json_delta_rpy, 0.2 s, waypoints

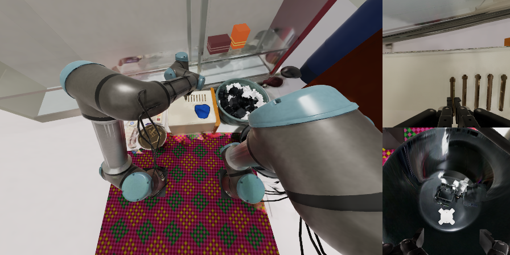R 227 -571 94, -1 0 -100, 100 -8 -1, 87. L 624 67 28, -16 -3 -99, 4 -100 3, 6. Camera 67 9 747, 38 1 -93, 2 -100 -1

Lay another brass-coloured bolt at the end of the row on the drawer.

{"right": {"position": {"x": 0.0, "y": -0.2, "z": 0.1}}, "left": {"position": {"x": 0.4, "y": 1.0, "z": -3.6}, "grip": 0.00}}
